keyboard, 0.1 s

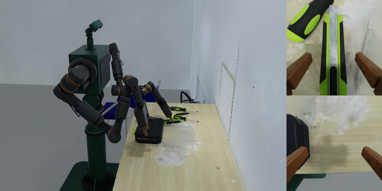R 18 712 1408, 25 97 -3, -11 0 -99, 71. L 184 815 1789, 48 87 9, 19 0 -98, 57. Camera 848, 0 34 94, 100 0 0

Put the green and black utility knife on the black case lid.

L> f5 x8
